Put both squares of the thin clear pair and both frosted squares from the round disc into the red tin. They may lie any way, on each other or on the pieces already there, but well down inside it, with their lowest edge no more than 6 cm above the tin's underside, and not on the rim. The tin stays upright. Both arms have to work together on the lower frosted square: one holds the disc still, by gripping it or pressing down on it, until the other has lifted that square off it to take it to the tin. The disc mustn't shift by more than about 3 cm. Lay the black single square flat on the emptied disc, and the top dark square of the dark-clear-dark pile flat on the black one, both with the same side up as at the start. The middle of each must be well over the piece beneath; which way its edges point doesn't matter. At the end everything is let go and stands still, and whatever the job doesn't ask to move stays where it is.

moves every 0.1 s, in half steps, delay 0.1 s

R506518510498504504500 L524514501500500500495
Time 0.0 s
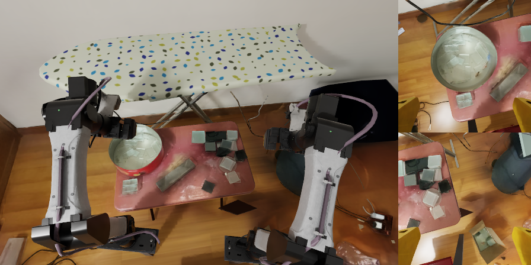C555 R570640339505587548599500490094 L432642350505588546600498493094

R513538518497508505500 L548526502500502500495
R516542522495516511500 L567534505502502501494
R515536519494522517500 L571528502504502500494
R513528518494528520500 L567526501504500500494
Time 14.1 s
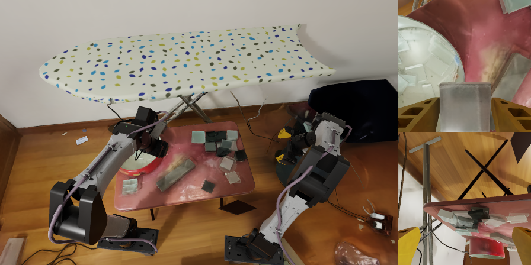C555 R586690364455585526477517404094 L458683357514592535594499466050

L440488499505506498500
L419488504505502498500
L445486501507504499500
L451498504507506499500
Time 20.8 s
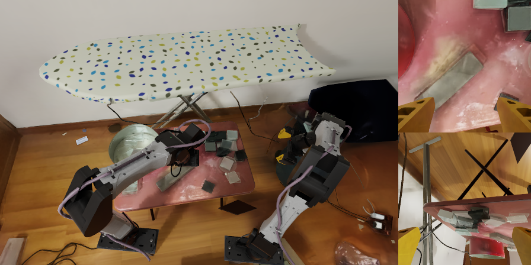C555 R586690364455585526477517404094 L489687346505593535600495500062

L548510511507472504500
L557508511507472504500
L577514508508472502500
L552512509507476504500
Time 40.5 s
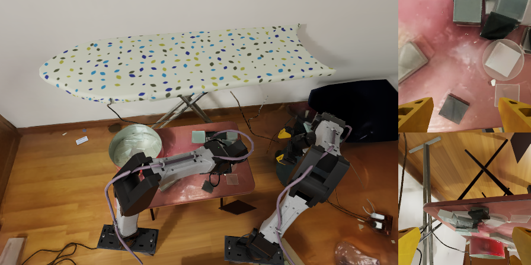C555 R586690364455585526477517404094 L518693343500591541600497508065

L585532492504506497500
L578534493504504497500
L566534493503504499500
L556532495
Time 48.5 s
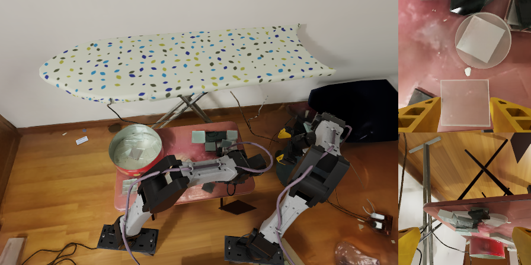C555 R586690364455585526477517404094 L528702339494592539600504504047

R467506494502502501495 L452410527509502482500
R452506489502504501494 L437410531509502482500
R457488492503504499494 L461408532511502479500
R441480492507506499494 L462410530514504478500
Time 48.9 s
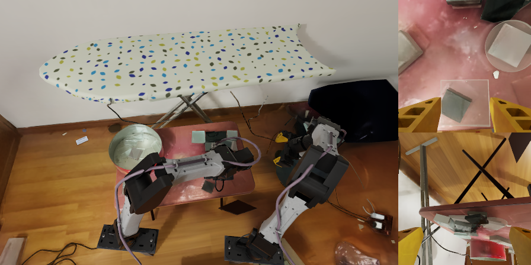C555 R583694362454585525475515404087 L517698340492592537600507504047

R427486489507510499494 L453418530513504480500
R409492480505512503494 L434422532512504481500
R427488485503510504494 L457422532513502480500
R429490484503512504494 L458422530512504481500
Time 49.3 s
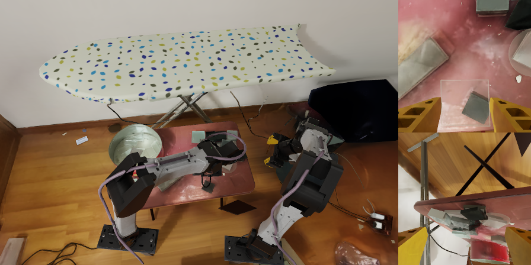C555 R573695360457585529472518406078 L506695342493593537600506504047

R424496486505514503494 L451426529514504482500
R407500479504514505494 L434426532514504482500
R429496481500512504494 L456426529514504480500
R435500482498516504494 L458428530515506483500
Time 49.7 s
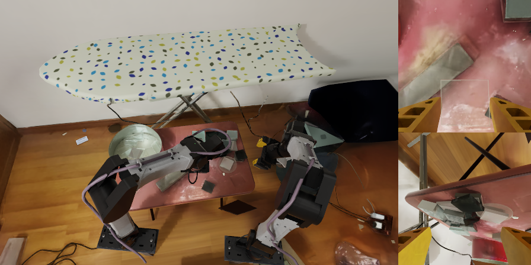C555 R561696359458584534467521408070 L494693344493593536600506504047

R433506486501516503494 L451432529515506483500
R418510480501516503494 L433432531514504485500
R439504482499514502494 L453430530517506484500
R455506486497512501494 L455432531517506484500
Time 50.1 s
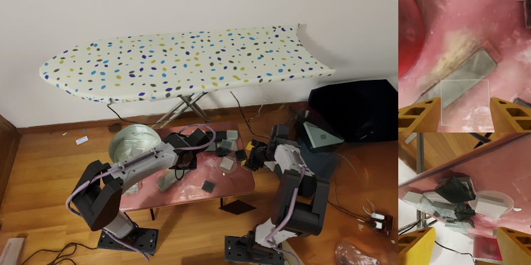C555 R550698357458583538462522410061 L483691346493594535600505505047

R463510493498510499494 L449438530516508486500
R459514492501508498494 L432438532515506488500
R469508491501506498494 L453436530518506487500
R484500492501504498494 L455438531518508487500
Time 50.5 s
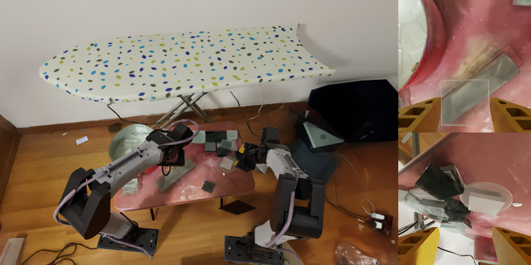C555 R543700356459583538459521411052 L472689348494594533600505505047

R494494495501504498494 L446440531517508489500
R495494497504502497494 L430440536519508489500
R495492497504500497494 L452440532521508490500
R493492496504498497494 L452442532521510490500
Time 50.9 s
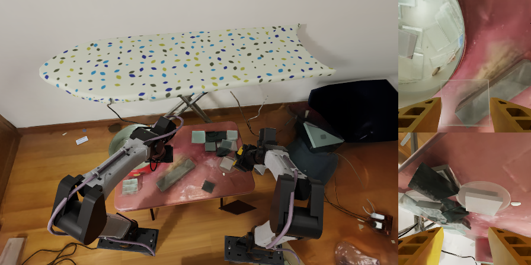C555 R543701356460583539457520412044 L461688351495595532600504505047

R495494497504498497494 L444444534520510492500
R497498496501500498494 L426444539522508493500
R499500497500500500494 L450442535523510494500
R500500500500500500494 L452452536523512494500
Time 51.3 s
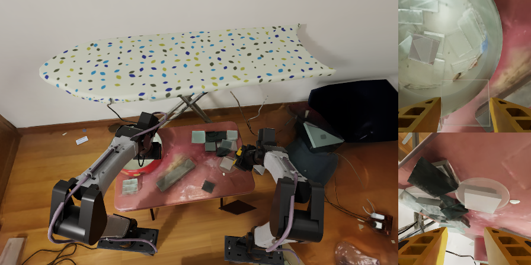C555 R542700356460583540458522412035 L450688353495595531600503505047

R500500500500500500494 L448460541523510494500
R500500500500500500494 L432468546522508496500
R500500500500500500494 L453466539520510497500
R500500500500500500494 L465488538517510497500
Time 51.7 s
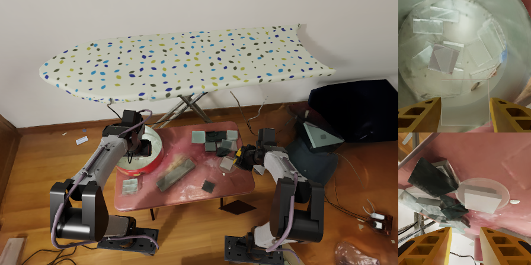C555 R542700356460583540458522412027 L440689357497594533600501505047

R500500500500500500494 L470506545517510497500
R500500500500500500494 L465518547517506497500
R500500500500500500494 L474504538516506499500
R500500500500500500494 L484498535516506499500
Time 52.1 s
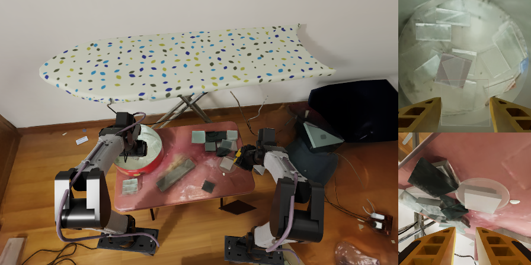C555 R542700356460583540458522412018 L434698361499595532600501503047

R500500500500500500494 L491492540521504499500
R500500500500500500495 L492496538519502498500
R500500500500500500495 L492492534517502497500
R500500500500500500495 L492484534519502498500
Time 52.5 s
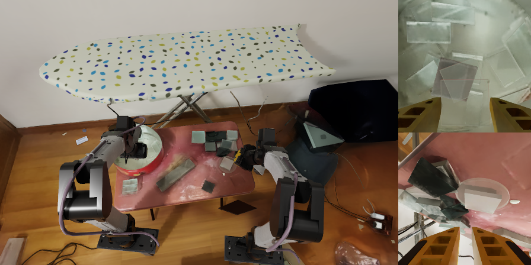C555 R542700356460583540458522412009 L433705363499595533600501501047

R500500500500500500495 L493472535519502498500
L494470533518502500500
L495468536519500498500
L493470537521500499500
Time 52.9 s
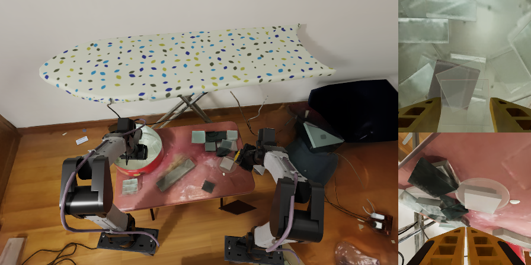C555 R542700356460583540458522412000 L433708363500595532600500500047

L493474535519500498500
L495478531516500499500
L495478527514500498500
L494478520512500499500
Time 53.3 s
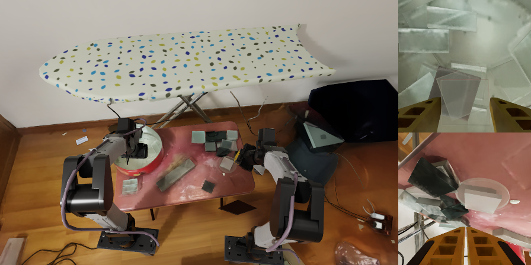C555 R542700356460583540458522412000 L433708366499593536600501500047

L495476518510500498500
L495476518510500498500
L495476518510500498500
L495476518512500499500
L495476518510500498500
L496478516509500500500
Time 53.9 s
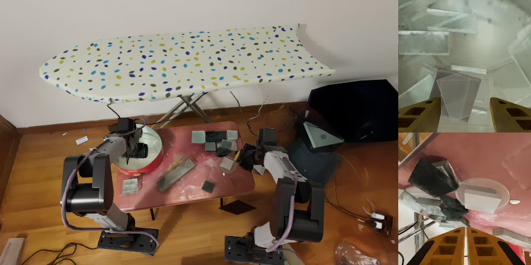C555 R542700356460583540458522412000 L433709366500593536600500500047

L497478514509500500500
L497478514509500500500
L498480513509500500500
L499480511508500502500
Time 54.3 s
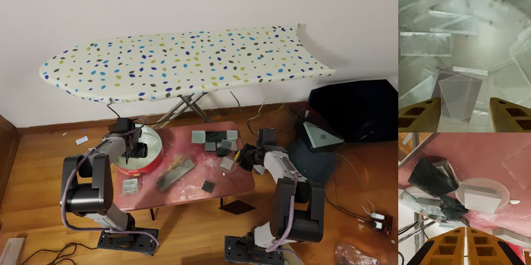C555 R542700356460583540458522412000 L432708367500593537600499501047

L502482510506500501500
L500484509
L501490507
L501492507
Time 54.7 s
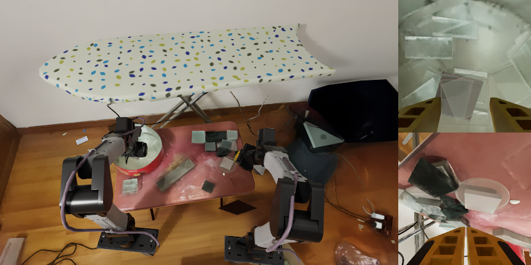C555 R542700356460583540458522412000 L432707367500592539600500501047

L501492507
L500494504
hold
hold
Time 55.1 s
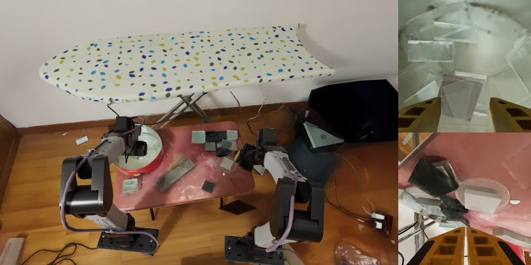C555 R542700356460583540458522412000 L432706368500592540600500501047

hold
hold
L500500500500500500518
L500500500500500500518
L500500500500500500510
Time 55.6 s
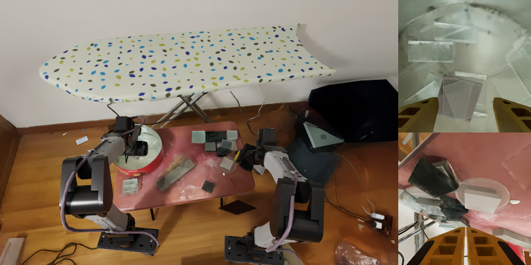C555 R542700356460583540458522412000 L432706368500592540600500501059

hold
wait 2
R501508503495500502500 L500478491
R501516503489500503500 L501454485
R500516504489500503500 L507428481
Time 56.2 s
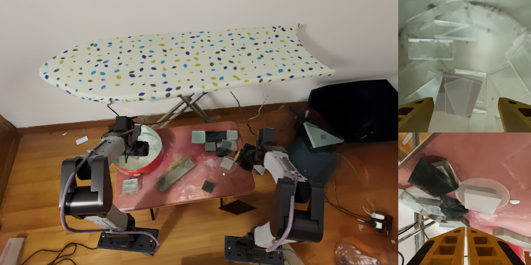C555 R542700355460583539458521412000 L432705367500592539600500501064

R501512507492500503500 L510416485
R503504513 L511422483
R503510511495500502500 L531434482500496500500
R503518508492500503500 L552444482497492496500
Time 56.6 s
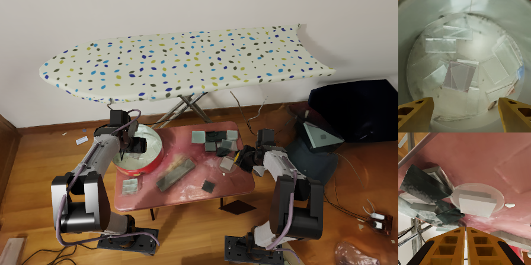C555 R542702355460584536457518411000 L433691363500592540600500500064

R503526508490500502500 L559450481496488495500
R502530505487500503500 L565464484492478494500
R503534504486500502500 L572478487488470492500
R503534504486500502500 L571490489487464491500
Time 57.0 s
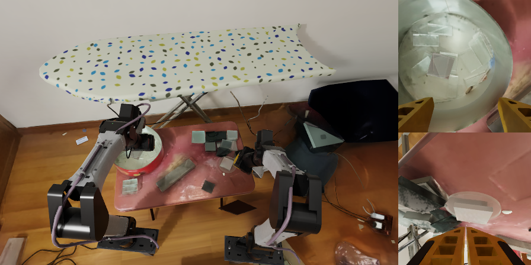C555 R542706354459586532457513411000 L445682360502593537600497502064

R502528505487500503500 L571506493485460490500
R504524506490500502500 L573520494482458491500
R503520508492500503500 L571524493481460493500
R503518508493500501500 L573526494481460493500
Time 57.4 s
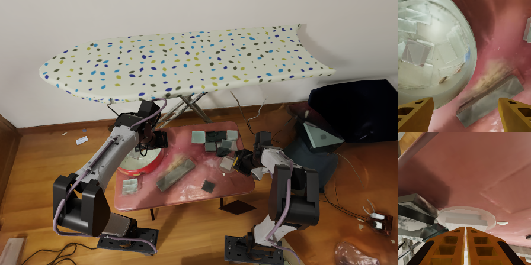C555 R542710352459587527457508410000 L458679358503595531598492516064

R503518508493500501500 L574526495481458493500
R503518508493500501500 L572526496481460493500
R505518507493500501500 L574530495481460493500
R506518505493500501500 L579532495480460492500
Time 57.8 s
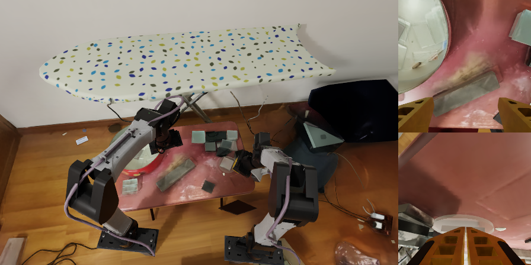C555 R541712351459588524457505410000 L471680357504597524594489532064

R509516505493500501500 L577534494480462492500
R508514506 L580538494478462491500
R505510507 L582540493479462489500
R505508507 L583542491479464489500
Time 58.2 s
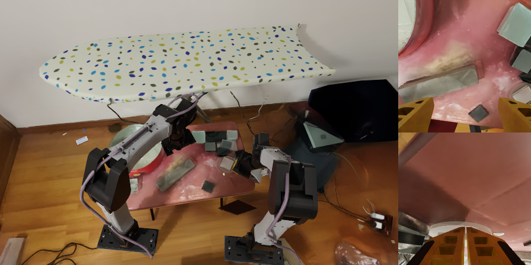C555 R541714351458588522457503410000 L484683358505598518587487547064

R504506509 L584544489476464490500
R506506510 L585544487474464489500
R507506508 L582544488476464490500
R505506507 L583546486476464490500
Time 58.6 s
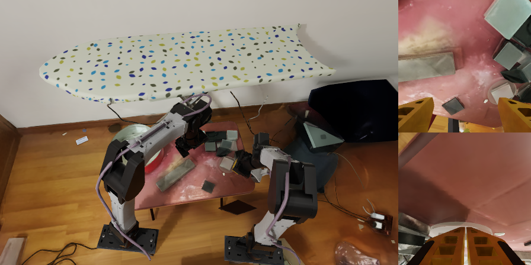C555 R541714351458588522457502410000 L497686359509599512578485561064

R504506502 L585548487473464491500
R504506500 L582548486475466492500
R504506497 L582552484473466491500
R504506497 L585552483472466493500
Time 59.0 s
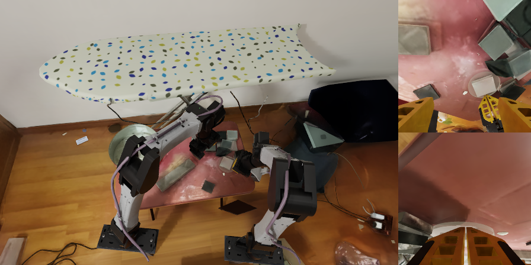C555 R541714352457588522458502409000 L511689359515599506567486573064

R504506497 L582552484472466493500
R504506497 L579558482474468494500
R504506497 L570558482476472494500
R504506497 L561558482477476497500
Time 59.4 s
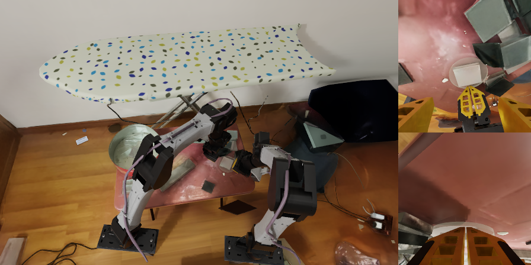C555 R541714352457587522458502409000 L524693359521598501554488583064

R504506497 L551554483480480499500
R504504497 L535548484484484501500
R504504497 L526550484486490502500
R504504497 L522550487487492503500
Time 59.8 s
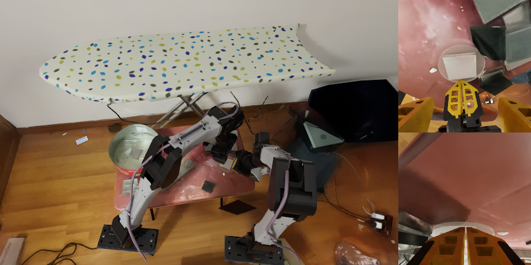C555 R541714352457587522458502409000 L531696358523597498547491588064

R504504497 L522554487489496503500
R504504497 L519554485488496505500
R504504497 L519552485489498503500
R504504497 L518550487491498504500
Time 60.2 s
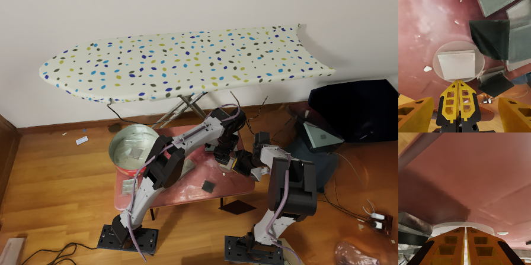C555 R541714352457587522458502409000 L534699358524597497545491589064

R504504497 L516550486491498504500
R504504497 L514550485491498504500
R504504497 L510546485491498504500
R504504497 L506544485490500506500
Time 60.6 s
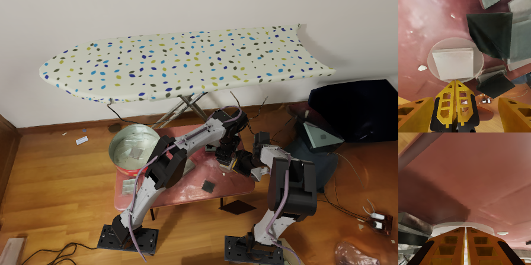C555 R541714352457587522458502409000 L536700358525597498544491589064

R504504497 L503544486490500506500
R504504497 L503542486490500506500
R504504497 L504540484490500506500
R504504497 L504540484490500506500
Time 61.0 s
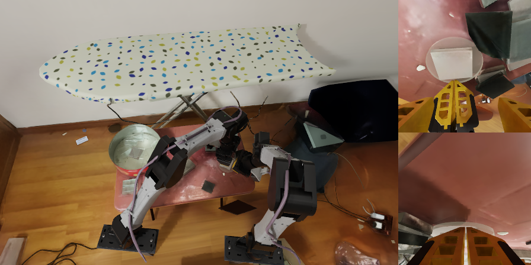C555 R541714352457587522458502409000 L536701358525597498544491589064

R504504497 L503534486491500504500
R504504497 L501520489494500504500
R504504497 L498506495
R504504497
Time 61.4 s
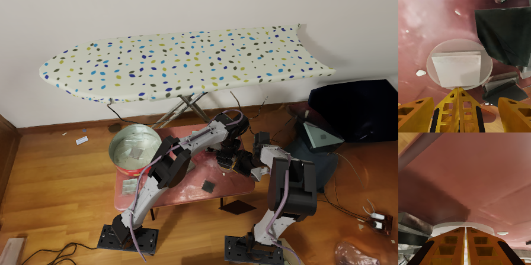C555 R541714352457587522458502409000 L537705357523597494544495590064

R504504497
R504504497
R504504497
R504506497 L496514500498500504500
R505508496 L494526499495500504500
R505510496 L494526499
R505510496 L494524499495500504500
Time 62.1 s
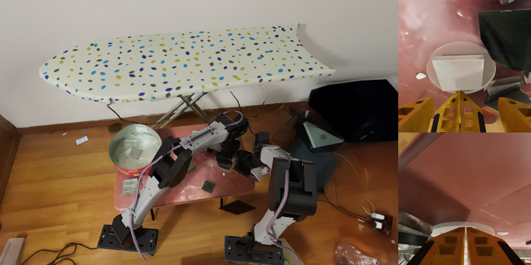C555 R541714352457587522458502409000 L536708356522597493544497590064

R505508496 L492520498
R505508496 L494522499498500504500
R505508496 L492520498
R505508496 L490524497495500504500
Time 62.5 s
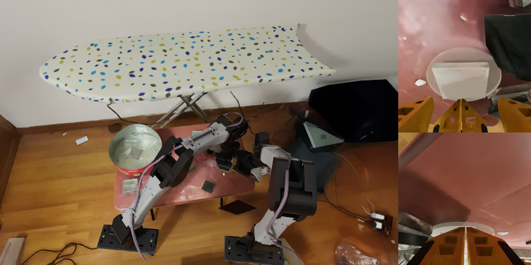C555 R541714352456587522458502409000 L536710356520598491544499590064

R505510496 L489528495495500506500
R505510496 L489528495495500506500
R505508496 L492520498
R505510496 L494510499
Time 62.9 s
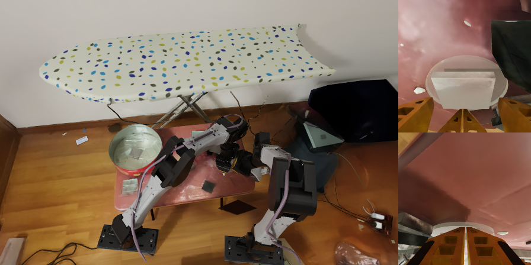C555 R541714352456587522458502409000 L535713356519598489544501590064

R505508496 L496504500
R505508496 L496504500
R505508496 L496504500
R505508496 L496504500
R505508496 L494504499
R505508496 L496504500
R505510496 L496504500
R505510496 L496504500
R505508496 L496502500
R505508496 L496502500
R505508496 L496502498
R505510496 L498502499500502500495
R505510496 L498502499500502500495
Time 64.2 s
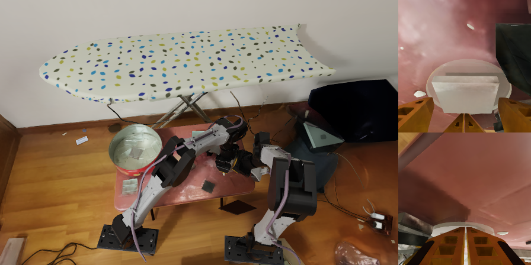C555 R541714352456587522458502409000 L535714355518598489544502590063

R505508496 L500498500500500500494
R505510496 L500498500500500500494
R505508496 L502498501501500498494
R505508496 L501498503503500499494
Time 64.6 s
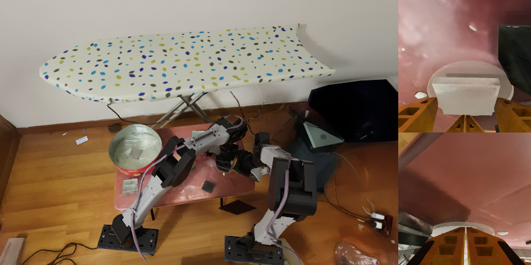C555 R541714352456587522458502409000 L535714355517598488544503590054

R505508496 L500498500500500500494
R505510496 L500498500500500500494
R505508496 L500498500500500500495
R505508496 L502498501500500500495
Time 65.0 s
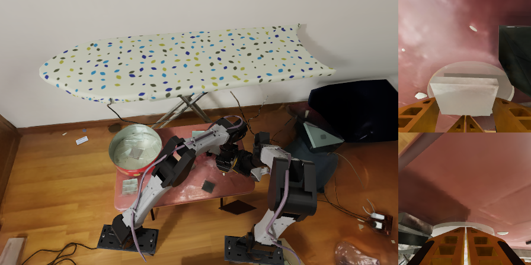C555 R541714352456587522458502409000 L535714355517598488544503590051

R505510496 L503482504504500497507
R505510496 L506466505507500495500
R505508496 L509444509510500489500
R505508496 L510420512514500487500
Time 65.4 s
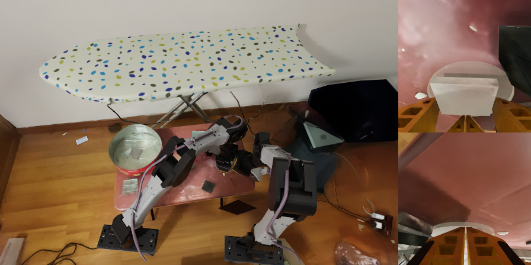C555 R541714352456587522458502409000 L535714355517598488544503590051

R505508496 L501394512513502488500
R505508496 L493374510513502491500
R505510496 L497382514514504489500
R505508496 L485386521520506492500
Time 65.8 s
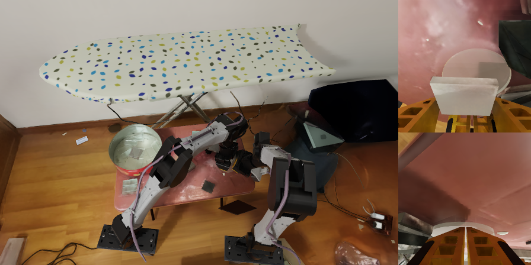C555 R541714352456587522458502409000 L534706354517598488545503589051

R505510496 L464390522521510498500
R505508496 L447390525524512501500
R505508496 L434396533528514503500
R505508496 L423408532529514504500
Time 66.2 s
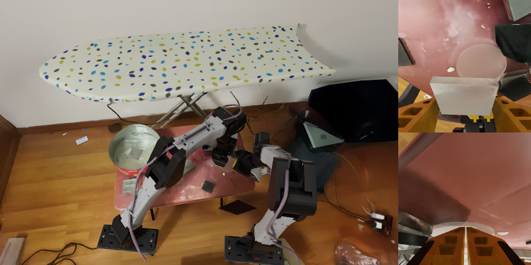C555 R541714352456587522458502409000 L528696353515598490550502587051

R505510496 L413424525528516507500
R505498498502502496500 L403444518523516512500
R505488503506502496500 L400456516521516515500
R506478505509502496500 L397460517521516515500
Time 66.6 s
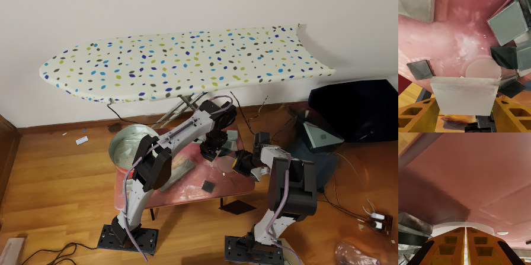C555 R541714352456587522458502409000 L515688355510599496556497583051

R506462510515502497500 L399460518524518515500
R506448514521502495500 L401458519524518515500
R504434518525502495500 L399460518526518515500
R492426512523496498540 L399462518526518515500
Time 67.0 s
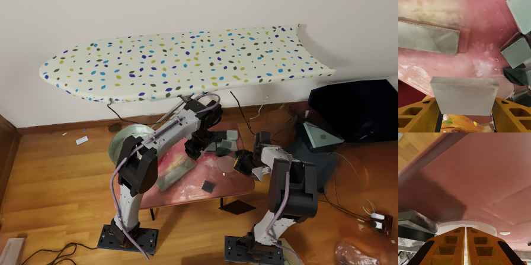C555 R543712353459588524457505410000 L500685355503600501563497578051

R485428503519492498540 L396464519525518517500
R479430498516490499540 L398464520523518516500
R476430503519482494524 L398466520522518518500
R470430507521472490513 L396468519522520518500
